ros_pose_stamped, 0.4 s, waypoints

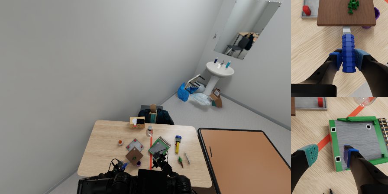R 251 -57 103, 63 35 -70, 63 -75 19, 43. L 162 218 87, 53 -44 -72, -65 -76 -1, 20. Camera -75 47 1195, 70 1 -72, 4 -100 2
right_pose: {position: {x: 0.2505, y: -0.0565, z: 0.1025}, orientation: {x: -0.852, y: -0.349, z: -0.388, w: 0.044}}
right_gripper: {position: 0.0431}
left_pose: {position: {x: 0.1616, y: 0.2181, z: 0.0865}, orientation: {x: 0.871, y: -0.322, z: 0.349, w: 0.124}}
left_gripper: {position: 0.0199}

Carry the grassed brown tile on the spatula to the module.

right_pose: {position: {x: 0.2341, y: -0.0173, z: 0.1052}, orientation: {x: -0.801, y: -0.417, z: -0.426, w: 0.063}}
right_gripper: {position: 0.0441}
left_pose: {position: {x: 0.1382, y: 0.1738, z: 0.0898}, orientation: {x: 0.871, y: -0.320, z: 0.345, w: 0.138}}
left_gripper: {position: 0.0000}
